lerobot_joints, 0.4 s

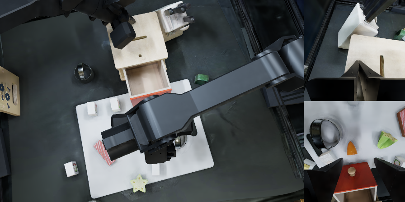R joints 14 129 113 -73 10 -73, -32 -28 92, 18 4 -98, 15 99 7, 63. L joints 26 131 114 -38 16 18, 257 -48 123, 4 -61 -79, -99 -12 4, 0. Camera -119 -11 704, 23 -6 -97, -25 -97 0
{"right_j1.pos": 14.5, "right_j2.pos": 129.2, "right_j3.pos": 113.3, "right_j4.pos": -73.0, "right_j5.pos": 10.3, "right_j6.pos": -72.6, "right_grip.pos": 73, "left_j1.pos": 26.1, "left_j2.pos": 131.0, "left_j3.pos": 113.8, "left_j4.pos": -38.4, "left_j5.pos": 16.3, "left_j6.pos": 18.4, "left_grip.pos": 0}

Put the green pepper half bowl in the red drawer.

{"right_j1.pos": 19.8, "right_j2.pos": 136.9, "right_j3.pos": 124.2, "right_j4.pos": -66.3, "right_j5.pos": -3.6, "right_j6.pos": -49.9, "right_grip.pos": 74, "left_j1.pos": 26.0, "left_j2.pos": 132.5, "left_j3.pos": 115.6, "left_j4.pos": -40.4, "left_j5.pos": 16.8, "left_j6.pos": 18.5, "left_grip.pos": 0}
